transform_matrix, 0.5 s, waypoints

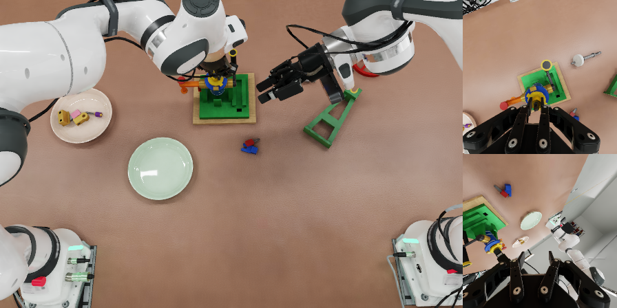R 352 -55 282, -29 86 -41, -82 0 57, 60. L 477 63 173, 17 -3 -99, -35 -94 -3, 22. Camera -66 13 1039, 33 1 -94, -2 -100 -2
right matrix: -0.491 -0.821 -0.292 0.352 -0.505 -0.005 0.863 -0.055 -0.710 0.571 -0.412 0.282; gripper: 0.060
left matrix: 0.921 -0.350 0.169 0.477 -0.351 -0.936 -0.027 0.063 0.168 -0.035 -0.985 0.173; gripper: 0.022

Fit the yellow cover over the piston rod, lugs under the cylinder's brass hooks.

right matrix: -0.491 -0.821 -0.291 0.352 -0.505 -0.004 0.863 -0.055 -0.710 0.571 -0.413 0.283
left matrix: 0.918 -0.359 0.169 0.479 -0.360 -0.932 -0.027 0.064 0.168 -0.036 -0.985 0.162; gripper: 0.000
